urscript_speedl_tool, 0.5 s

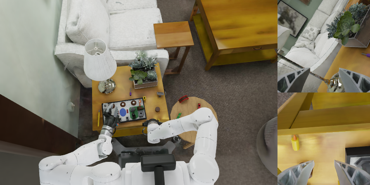R 93 1368 375, 4 86 51, -100 3 1, 36. L -176 1204 421, 18 17 97, 53 81 -24, 42. Camera 1433, -1 92 40, 100 1 0

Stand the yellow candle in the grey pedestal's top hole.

speedl(in_tool([0.041, -0.078, 0.004, 0.13, 0.01, 0.15]), a=5) # right
rq_move(190) # right
speedl(in_tool([0.000, 0.000, 0.000, 0.00, 0.00, 0.00]), a=5) # left
rq_move(157) # left
